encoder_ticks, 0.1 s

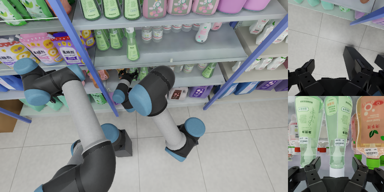R joints -135 -56 120 -212 -147 207, 459 107 175, 92 -26 -29, 27 96 -1, 67. L joints -155 -120 117 -86 -89 11, 189 490 301, -2 0 -100, 25 -97 -1, 85. Camera -199 38 1029, 45 -1 -89, -7 -100 -2
512,1414,3412,-369,377,4403,67,285,681,3383,1067,1031,2171,85

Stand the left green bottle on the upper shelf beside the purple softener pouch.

471,1457,3372,-447,402,4330,67,285,681,3383,1067,1031,2171,85
